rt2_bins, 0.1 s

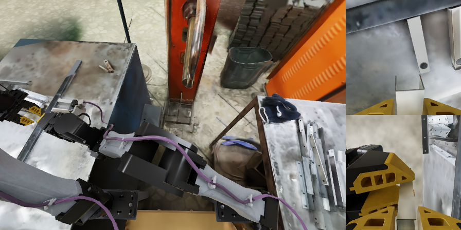R 238 435 108, 31 95 -4, -3 -3 -100, 15. L 253 488 107, 0 -6 -100, 94 -33 2, 18. Camera 48 7 539, 45 2 -89, 2 -100 -1

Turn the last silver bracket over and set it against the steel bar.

0 127 128 127 127 129 129 234 128 128 128 128 128 128 223
